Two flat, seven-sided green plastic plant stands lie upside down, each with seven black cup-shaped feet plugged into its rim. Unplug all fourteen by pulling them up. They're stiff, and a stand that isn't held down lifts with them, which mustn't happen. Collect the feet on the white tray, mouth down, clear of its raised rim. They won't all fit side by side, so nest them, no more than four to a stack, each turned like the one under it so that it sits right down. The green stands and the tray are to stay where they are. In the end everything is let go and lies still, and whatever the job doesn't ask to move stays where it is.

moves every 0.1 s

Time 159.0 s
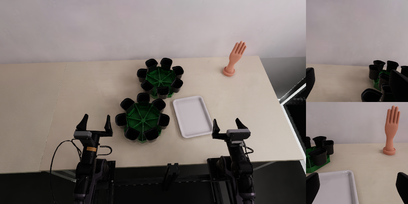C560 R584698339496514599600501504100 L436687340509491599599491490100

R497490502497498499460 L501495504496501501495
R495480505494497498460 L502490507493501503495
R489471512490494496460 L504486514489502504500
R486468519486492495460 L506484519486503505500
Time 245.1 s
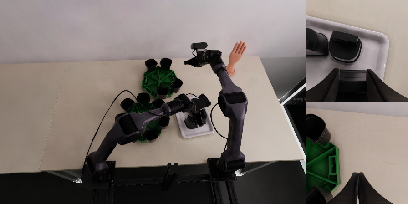C560 R558709436479582552597511522000 L558721356545587517537499407037

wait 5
L502502500
L504503501501500499490
L504510502
L504514502
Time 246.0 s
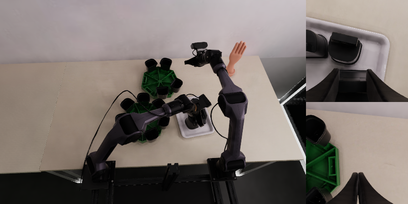C560 R558709436479582553597511522000 L559723356546587518537499407037

L502513501
L501513501
L501511500
L501510500
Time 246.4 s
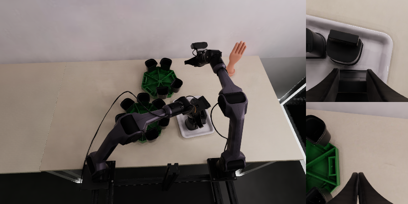C560 R558709436479582553597511522000 L559727356546587518537500407037

L501507500
L500507500
L500508501
L500508501
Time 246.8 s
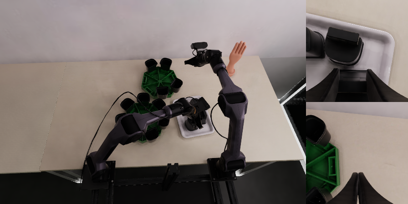C560 R558709436479582553597511522000 L559729356546587518537500407037

L500508500
L500507501
L500505501
L500503501
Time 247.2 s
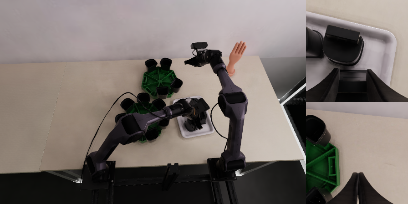C560 R558709436479582553597511522000 L559731356546587518537500407037

hold
hold
hold
L500501500500500500520
L500501500500500500520
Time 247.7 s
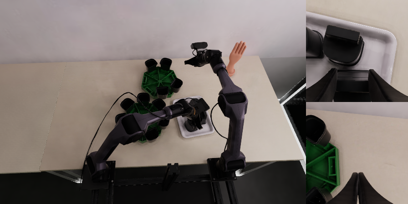C560 R558709436479582553597511522000 L559731356546587518537500407049

R503502503501501500500 L498493500500500500514
R506503506 L496485499
R520502510502505500500 L493471498
R532500513504507501500 L490459497
